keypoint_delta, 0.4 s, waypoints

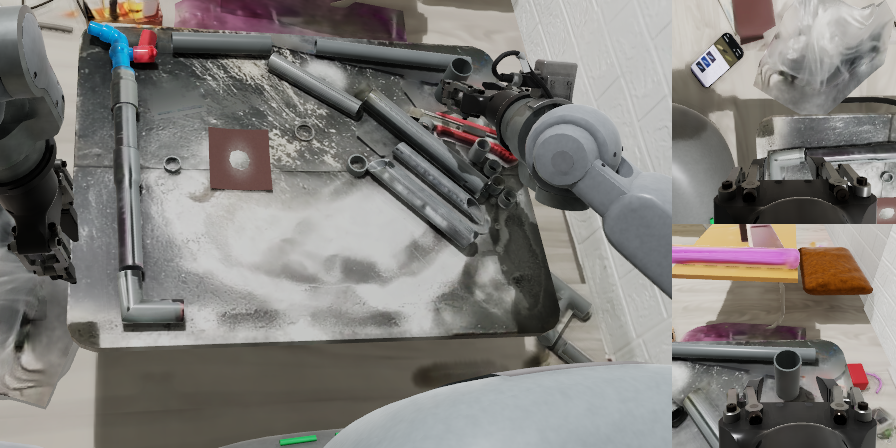R 358 780 685, -10 62 78, 99 0 12, 60. L -99 715 340, 20 98 2, -12 0 99, 44. Camera 841, 19 85 49, 98 -22 0

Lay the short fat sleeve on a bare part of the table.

R496521524496500498505500499 L500500500501500505501500496
